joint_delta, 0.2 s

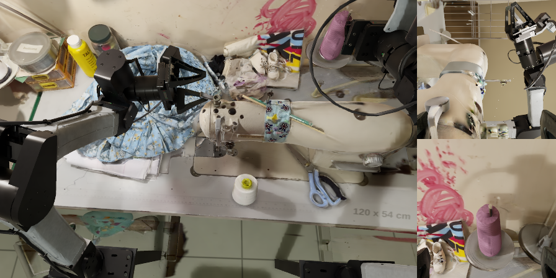R joints 2 90 80 -13 1 1, 495 -295 300, 91 2 -40, 2 -100 -1, 89. L joints -13 109 59 49 72 -90, 388 54 219, 8 -100 0, 2 0 100, 87. Camera 55 -3 723, 38 6 -92, 6 -100 -3

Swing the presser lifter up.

R500500500500500500501 L497503498498493502499
